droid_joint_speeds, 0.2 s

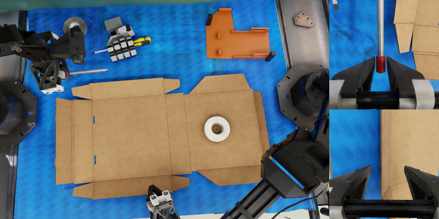R joints 42 55 -43 -42 91 37, -258 26 55, 61 33 -72, 76 4 65, 50. L joints 27 -22 51 -4 54 22, 93 258 88, 0 -13 -99, -99 -12 1, 13. Camera -170 -7 771, 20 -1 -98, -6 -100 0

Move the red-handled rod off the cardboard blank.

[0.00, 0.00, 0.01, 0.00, 0.00, 0.00, 0.20, 0.67, -0.04, 0.05, -0.18, 0.01, 0.79, 1.00]
